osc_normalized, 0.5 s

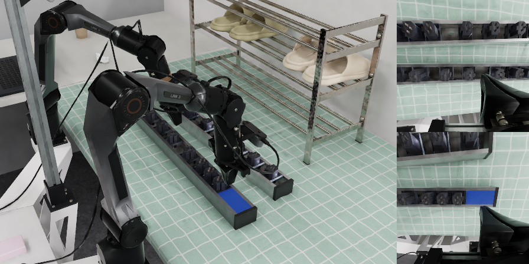R 281 -271 109, 10 1 -99, 0 -100 -1, 0. L 298 16 117, 25 -9 -96, -1 -100 9, 0. Camera -214 -938 777, 44 72 -54, 85 -52 0

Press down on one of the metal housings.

[0.029, 0.014, -0.031, 0.001, 0.041, 0.000, 1.00, -0.037, -0.090, -0.070, 0.021, 0.029, -0.008, 1.00]
